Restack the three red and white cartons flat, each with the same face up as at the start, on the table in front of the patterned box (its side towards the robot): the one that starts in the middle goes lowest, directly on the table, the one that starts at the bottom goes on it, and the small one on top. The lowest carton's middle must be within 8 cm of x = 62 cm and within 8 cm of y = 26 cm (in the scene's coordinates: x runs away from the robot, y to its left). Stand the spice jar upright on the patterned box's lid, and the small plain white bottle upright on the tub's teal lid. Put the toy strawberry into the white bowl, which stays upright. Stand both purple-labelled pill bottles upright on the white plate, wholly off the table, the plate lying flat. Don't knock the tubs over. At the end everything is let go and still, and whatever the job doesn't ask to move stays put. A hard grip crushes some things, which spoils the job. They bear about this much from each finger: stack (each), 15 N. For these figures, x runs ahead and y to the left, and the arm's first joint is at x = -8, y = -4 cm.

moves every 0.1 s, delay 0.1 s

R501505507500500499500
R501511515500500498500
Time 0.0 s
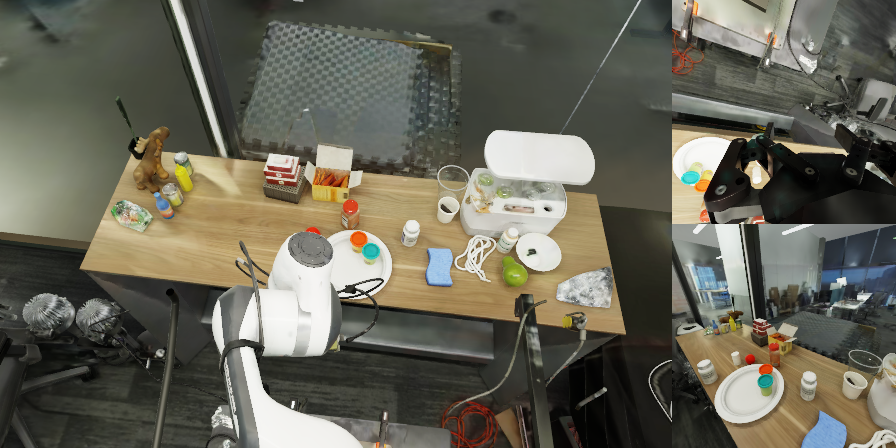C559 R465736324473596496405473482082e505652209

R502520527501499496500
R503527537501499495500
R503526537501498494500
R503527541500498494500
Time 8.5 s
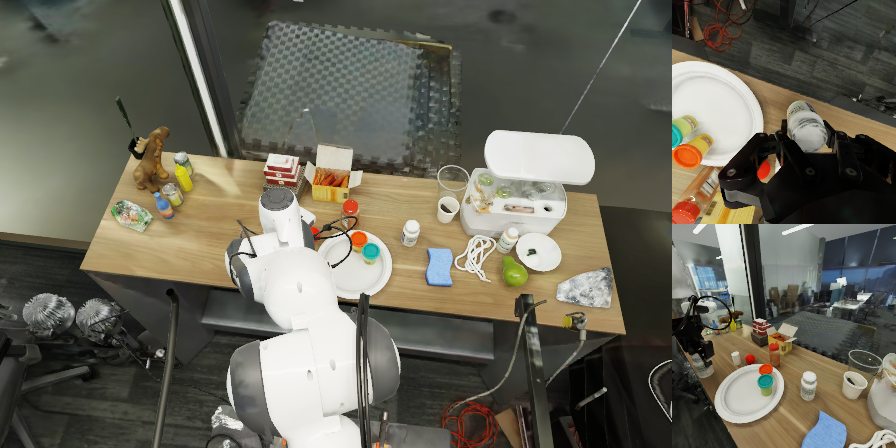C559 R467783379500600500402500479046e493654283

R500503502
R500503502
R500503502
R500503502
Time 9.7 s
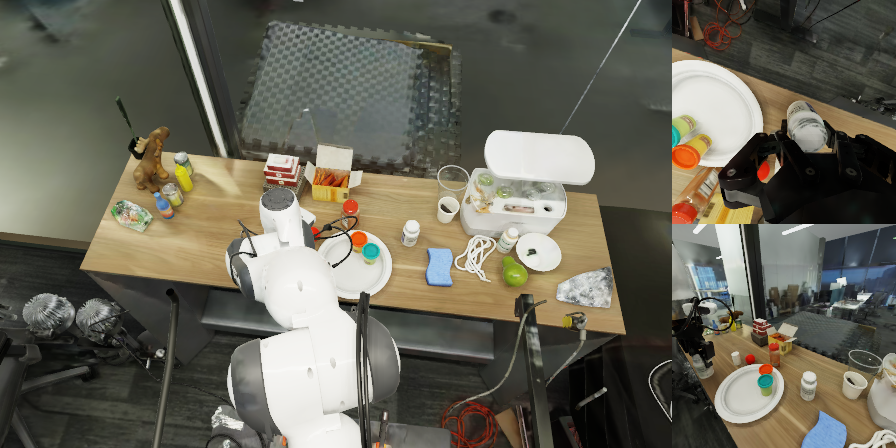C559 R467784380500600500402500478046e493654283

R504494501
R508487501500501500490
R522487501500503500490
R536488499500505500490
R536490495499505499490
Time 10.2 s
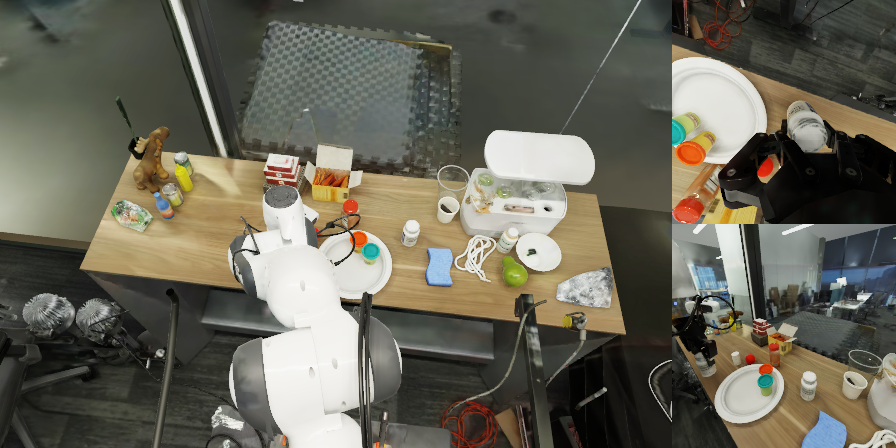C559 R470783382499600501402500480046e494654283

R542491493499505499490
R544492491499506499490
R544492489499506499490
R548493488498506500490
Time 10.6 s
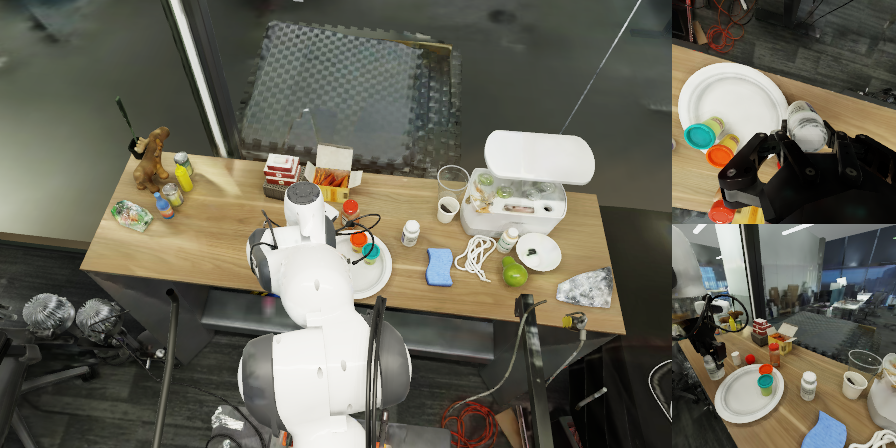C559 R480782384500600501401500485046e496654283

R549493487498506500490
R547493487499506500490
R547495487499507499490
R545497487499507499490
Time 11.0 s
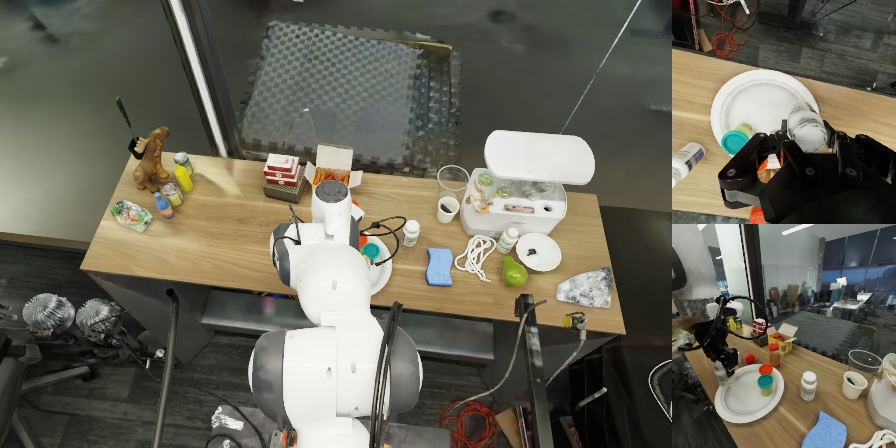C559 R496782384500600501400500492046e500654283

R542498487499506500490
R529498488499504500490
R520505488
R512511489499502500490
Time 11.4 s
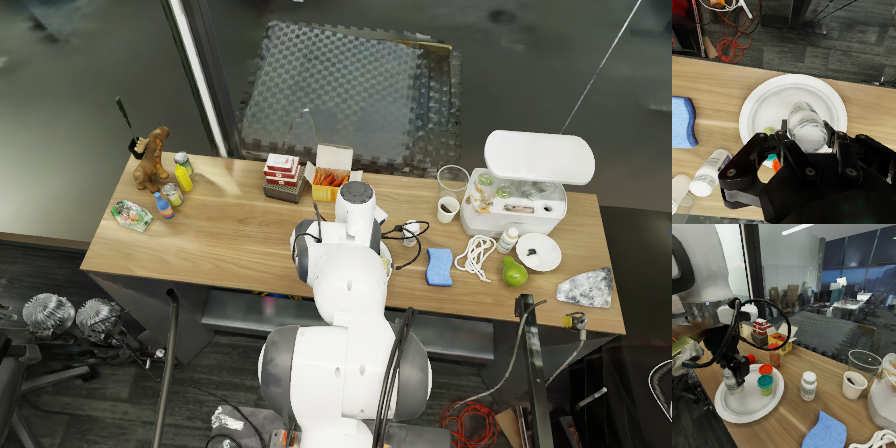C559 R508782384500600501400500499046e502654283

R509516490
R509517493
R509516495
R507512497
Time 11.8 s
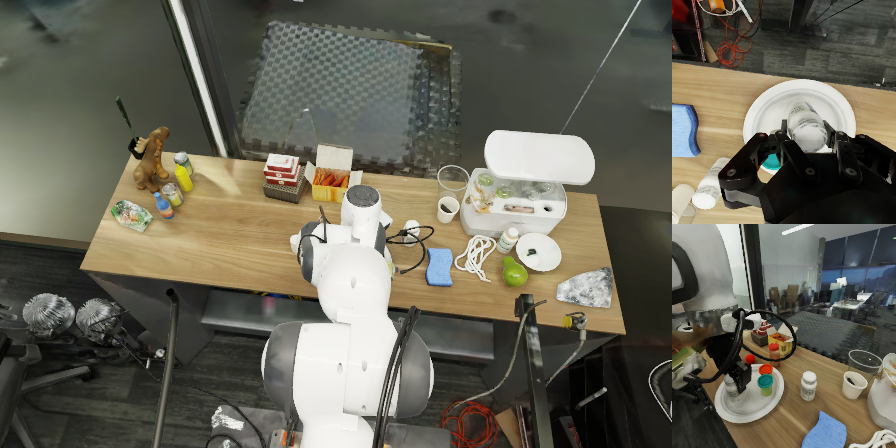C559 R511786382499600499400499500046e503655284

R505510497
R503509497
R503509497
R503510497
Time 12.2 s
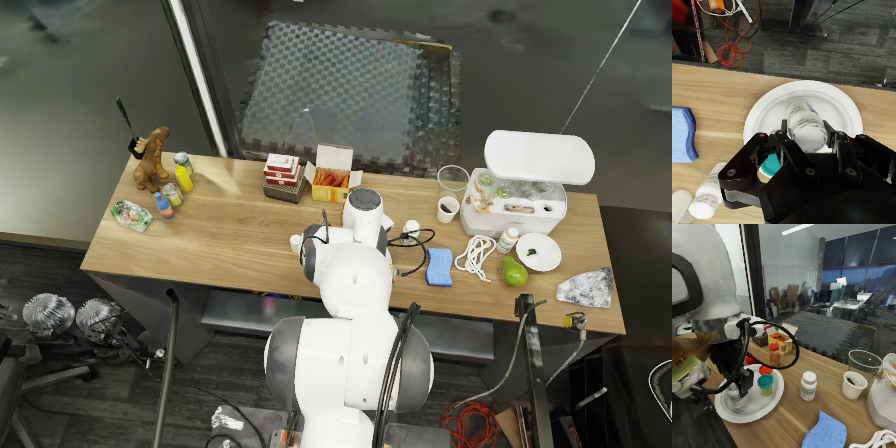C559 R511788382499600498400499500046e503656286

R503510497
R503507497
R503504496
R503502496
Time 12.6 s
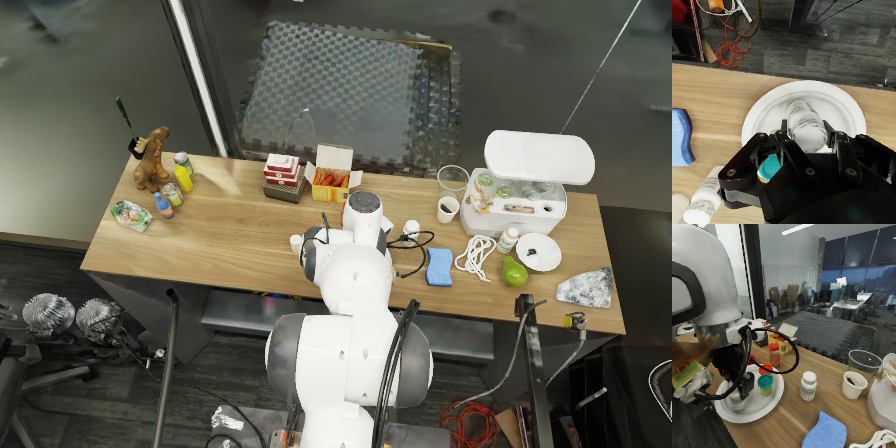C559 R511791382499600498400499500046e504656288

R503500497
R503500497
R502500496
R501500496
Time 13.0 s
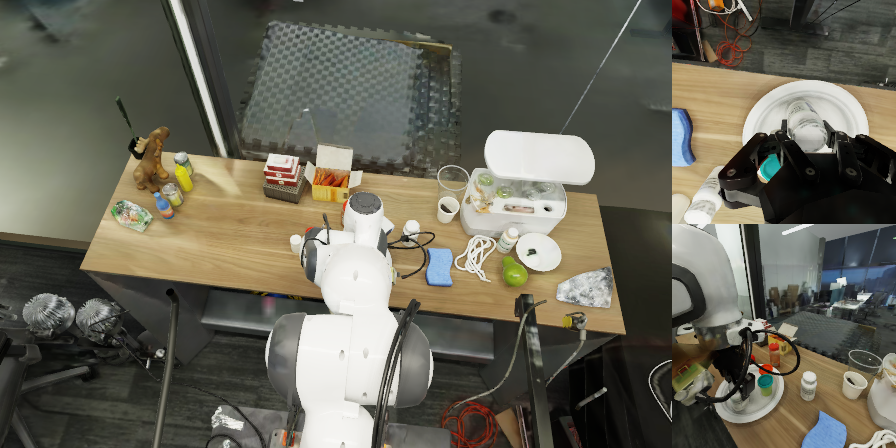C559 R512792383500600499400500500046e504657288

R499499496
R499499496
R499499496
R499499497
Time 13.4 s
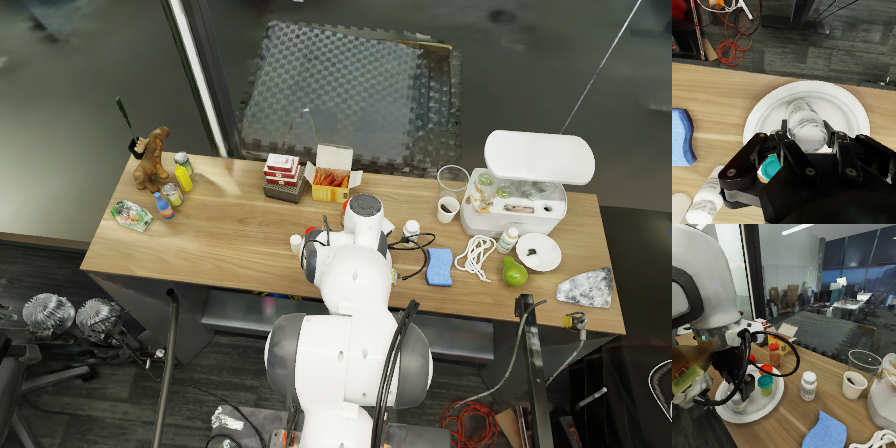C559 R512792382500600500400500500046e503656288

R499499497
R499499498
hold
hold
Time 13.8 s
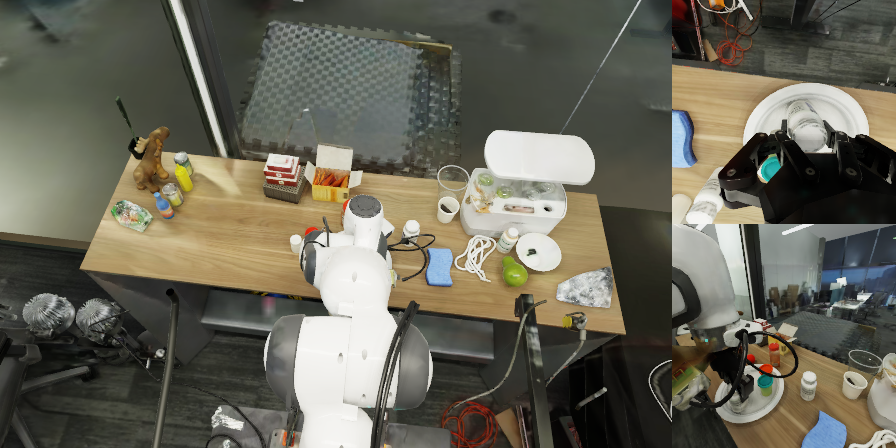C559 R512792382500600500400500500046e503656287

hold
R500499500500501500517
R500499500500501500517
R500499500500501500517
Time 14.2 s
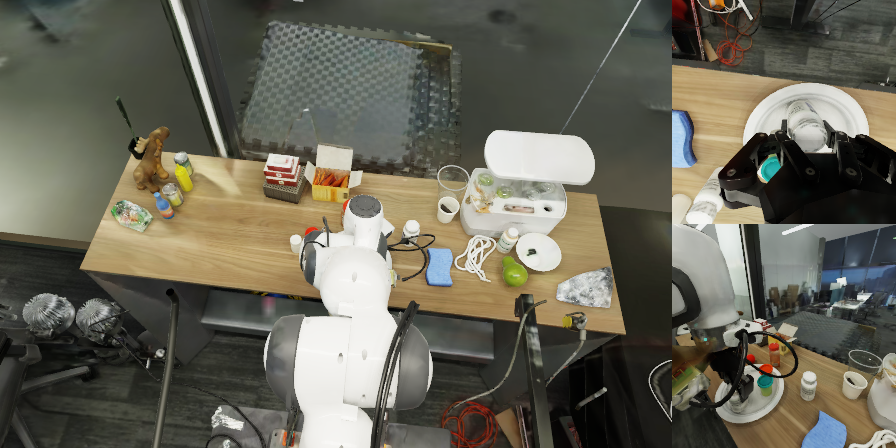C559 R512792381500600500400500500046e503656287

R500499501500501500512
hold
hold
hold
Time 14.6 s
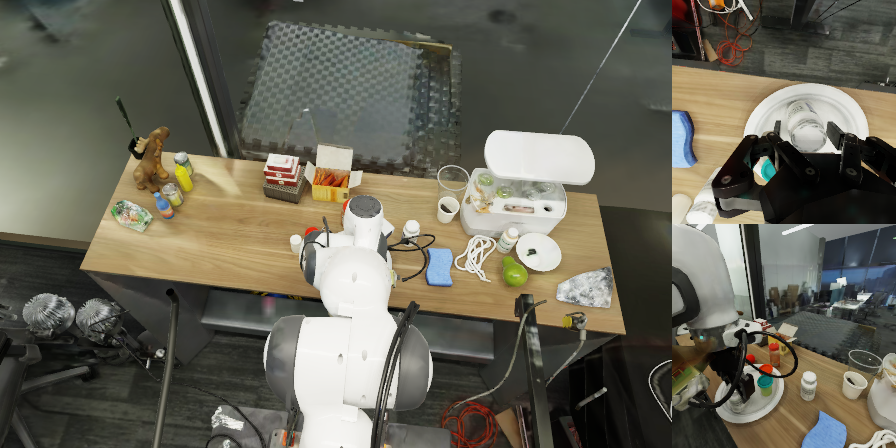C559 R512792381500600500400500500063e503656287

hold
hold
hold
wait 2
R500491501
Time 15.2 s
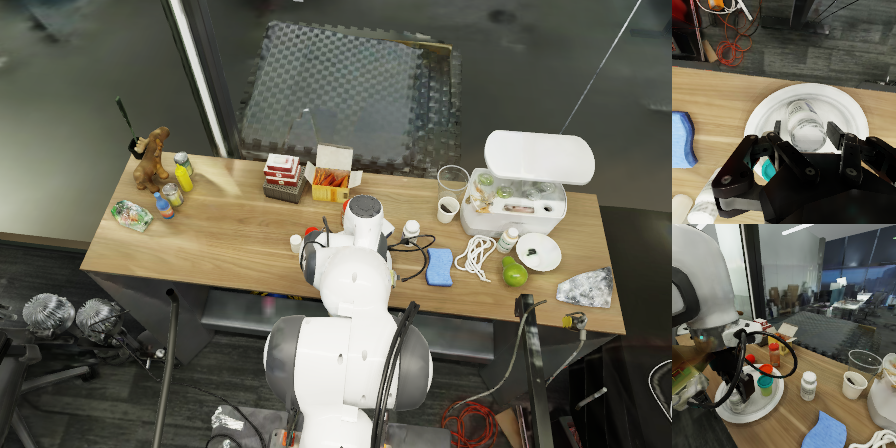C559 R512791381500600500400500501063e503656286

R500481501
R501464501
R502449501
R512451509
R522458516499501500500
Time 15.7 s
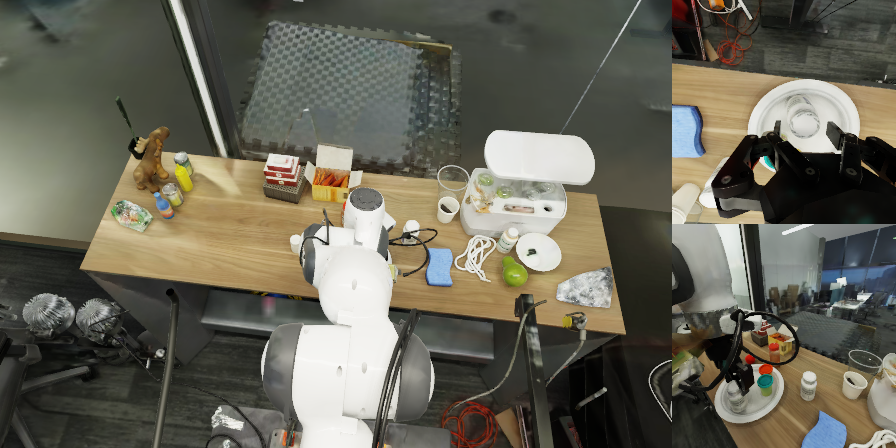C559 R512783382500600501400500501063e503654283

R527471520
R533487525498501499510
R537499530498501500510
R539508534497501500509
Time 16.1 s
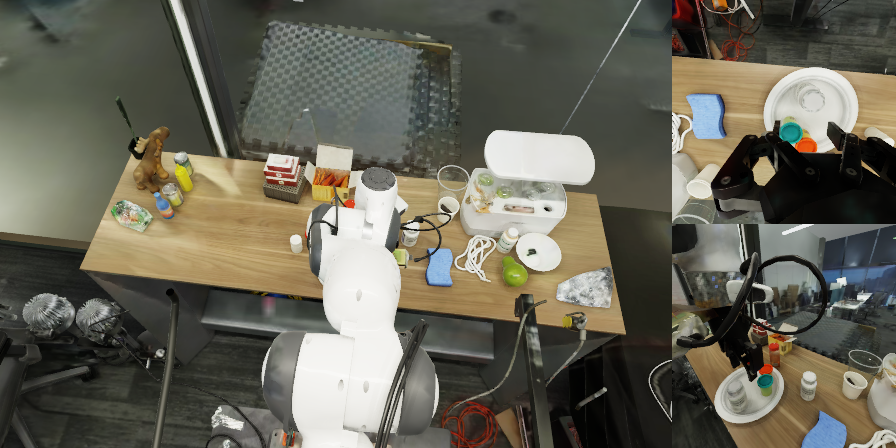C559 R519772387500600502400500505069e504653280

R541513538
R542515540497500501500
R541514541498500501500
R541513541498500501500
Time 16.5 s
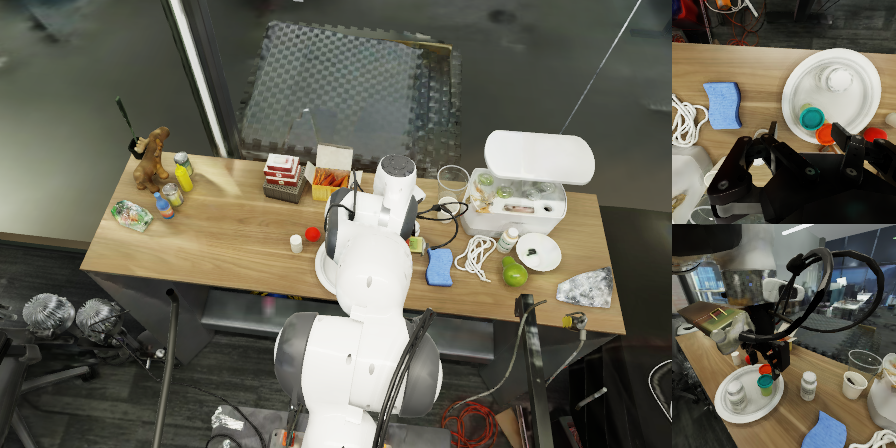C559 R530772395501600502400501508074e507657287

R541512541498500501500
R539512540498500501500
R530511532
R526512528
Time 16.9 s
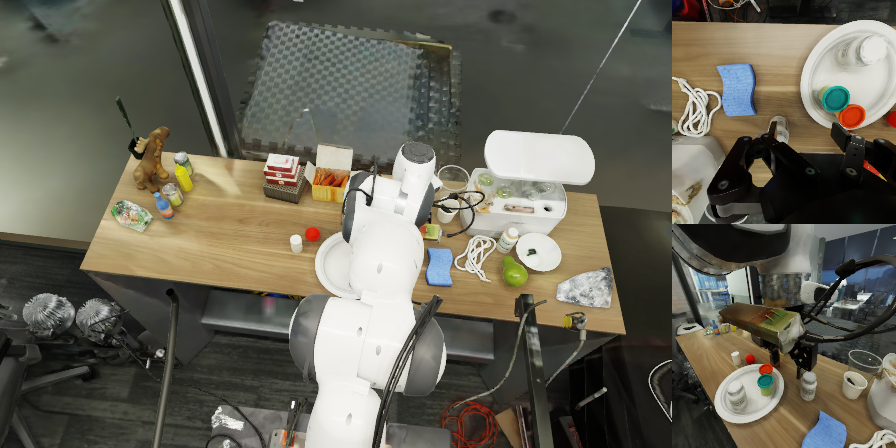C559 R539773404501600502401501510074e510662295

R523512525498499501500
R522511523
R521511521
R519511519498499501500
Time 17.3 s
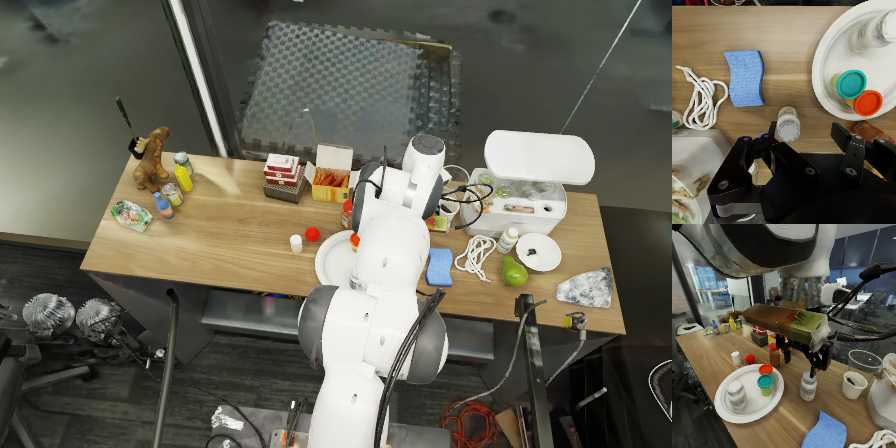C559 R545774410501600501401501512074e512668300

R515511515
R511513512
R509515509
R508516507
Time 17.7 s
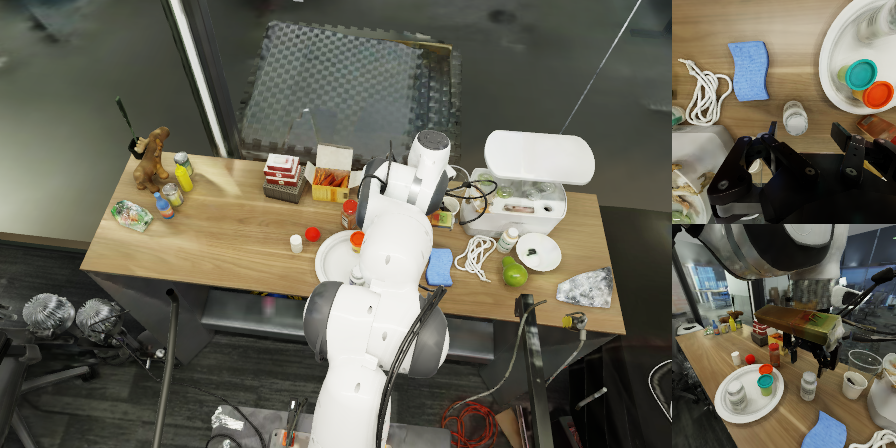C559 R549775414501600501401501513074e514671304

R508517506
R508517506
R508514506
R507512506
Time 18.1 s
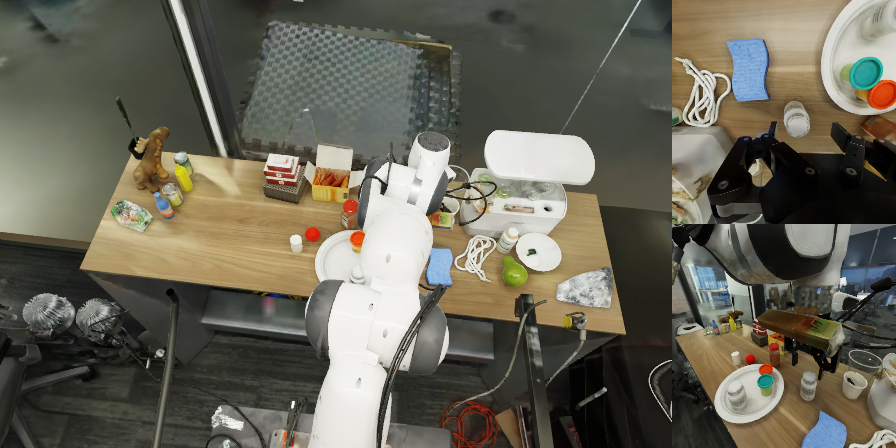C559 R549777414501600500401501513074e514673305

R507509506
R506508505
R506508505
R505508504
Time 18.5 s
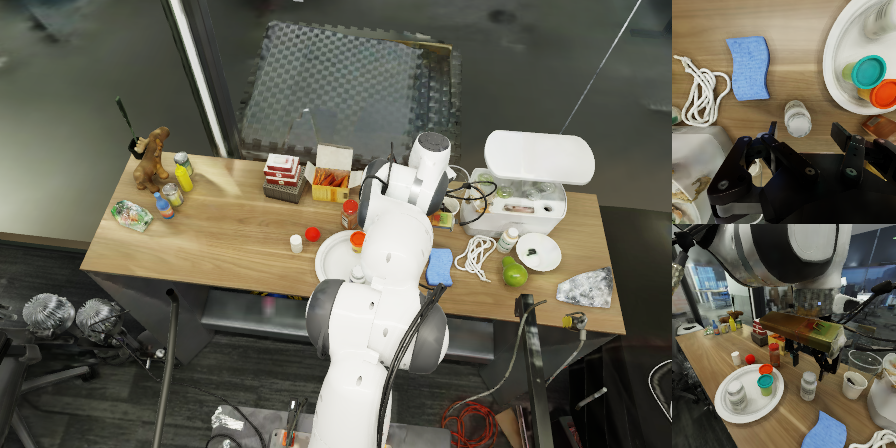C559 R550778414501600500401501512074e514674306

R503506502
R501503502
hold
R498498500
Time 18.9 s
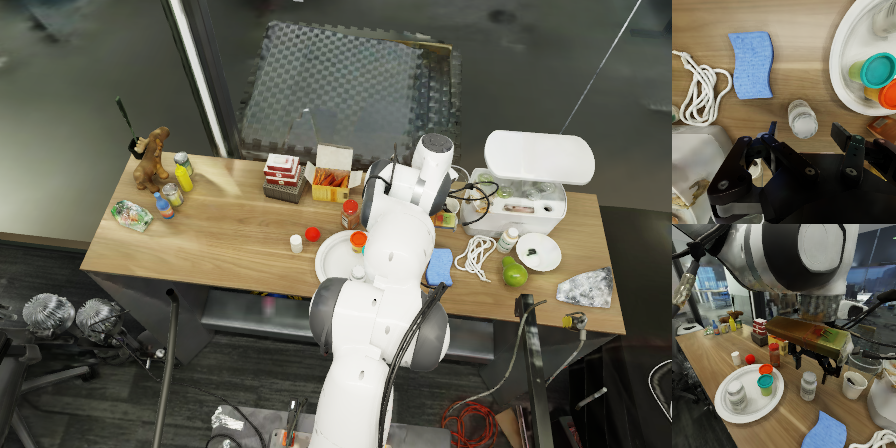C559 R551780415500600499401500511074e515676307

R497498499
R498498499
R499499498
R499499498
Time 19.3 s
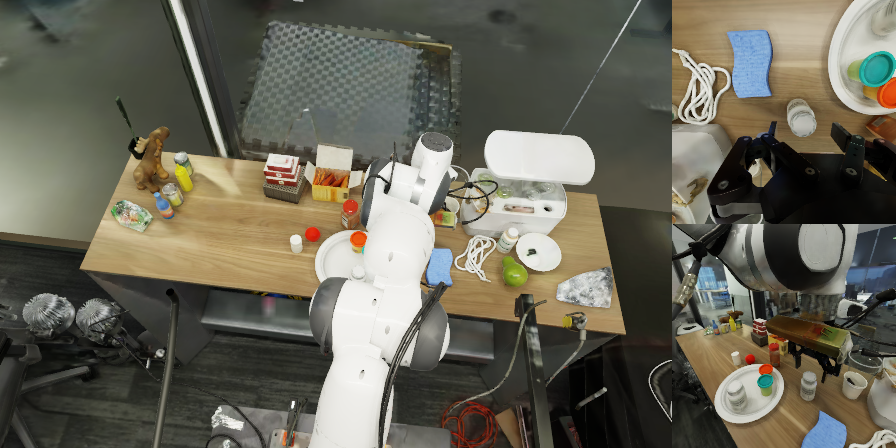C559 R551780416500600499401500511074e515677308

R500499498
R499499498
R499499498
R499499498
R499505500
R499512502
R499520503
R499527504
R500530505
R501530507
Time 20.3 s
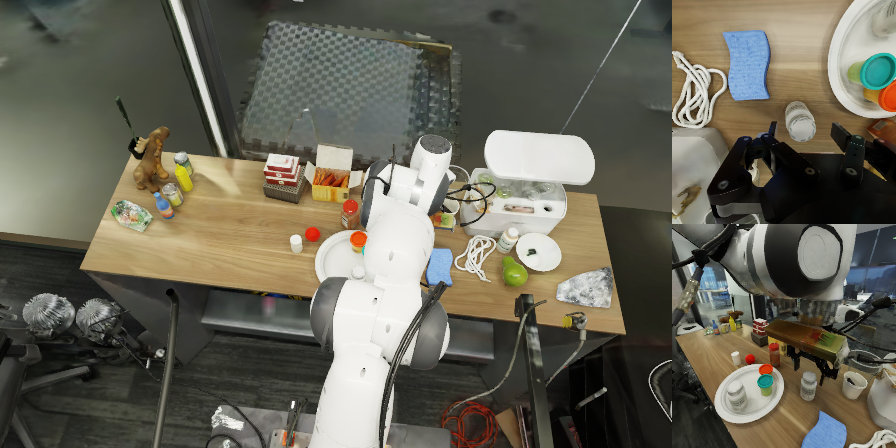C559 R550784415499600498401500510074e516678309

R503525509503501499500
R503520509503501499500
R503514509503501499500
R503509509503501499500
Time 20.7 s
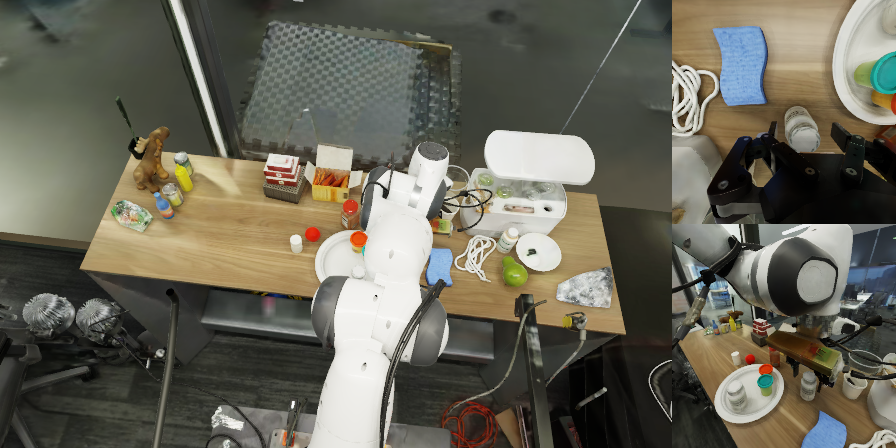C559 R550789415499600497401499510074e516680310

R503507509503501499460
R503506509503501499460
R503506509503501498460
R503506509503501498460
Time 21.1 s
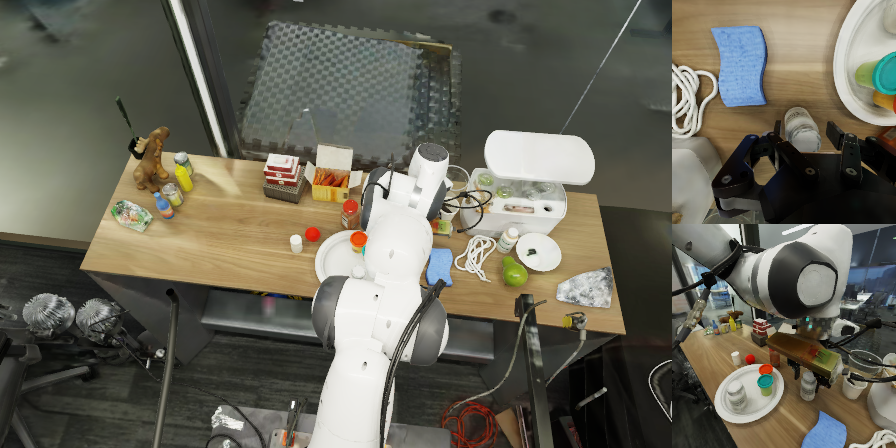C559 R550790415499600497401499511058e516680310

R502506508503501499460
R502505505502501499460
R501505503501500499460
R501505501500500499460
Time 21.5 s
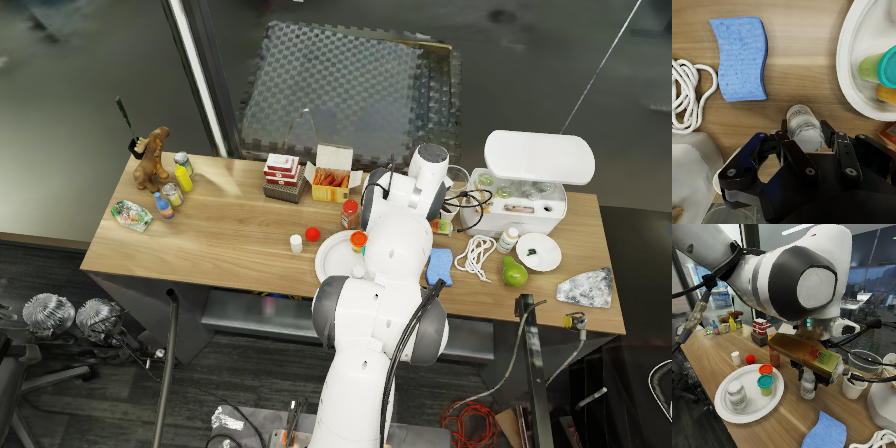C559 R550790417500600500401500511046e516681311

R500505501
R500505500
R500505500
R500505500
R500495500
R500485500
R500478500
R500470500
R500472498
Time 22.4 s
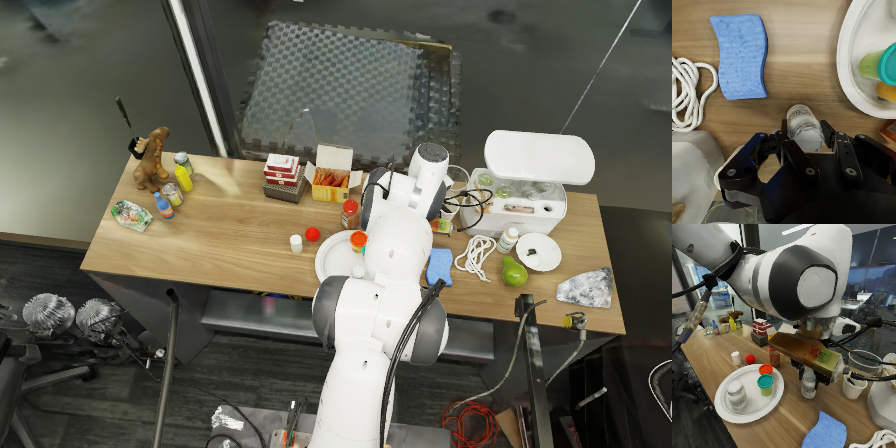C559 R551790418500600501401500511046e516681311

R499475495
R498479492
R498482490497500501490
R497483489497500501490
